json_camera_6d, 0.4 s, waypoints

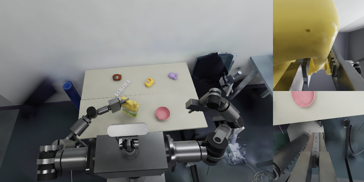R 387 152 1164, -21 49 84, 97 17 15, 0. L -73 74 1312, 90 -37 23, -1 -54 -84, 19. Camera 1417, -2 -53 -85
{"right": {"position": [0.387, 0.152, 1.164], "rotation": [0.069, -0.855, 0.514, 0.975, 0.168, 0.147], "gripper": 0.000}, "left": {"position": [-0.073, 0.074, 1.312], "rotation": [-0.433, -0.754, 0.494, -0.009, -0.544, -0.839], "gripper": 0.019}}

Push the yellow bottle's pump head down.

{"right": {"position": [0.387, 0.152, 1.164], "rotation": [0.069, -0.855, 0.514, 0.975, 0.167, 0.147], "gripper": 0.000}, "left": {"position": [-0.064, 0.068, 1.303], "rotation": [-0.432, -0.753, 0.496, -0.010, -0.546, -0.838], "gripper": 0.000}}
